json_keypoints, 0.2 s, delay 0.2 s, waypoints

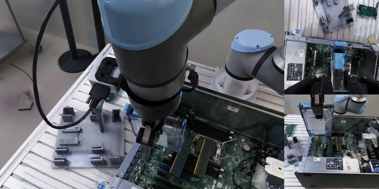R 489 -139 330, -27 -1 -96, -96 -8 27, 25. Camera 747 -62 725, -59 -26 -76, -40 92 0
{"arm": {"points": [521.0, -138.8, 445.9, 510.4, -137.7, 324.2, 467.3, -141.2, 336.2]}}

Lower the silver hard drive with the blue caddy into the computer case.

{"arm": {"points": [552.8, -104.8, 316.7, 526.0, -104.6, 199.3, 506.7, -105.1, 205.4]}}
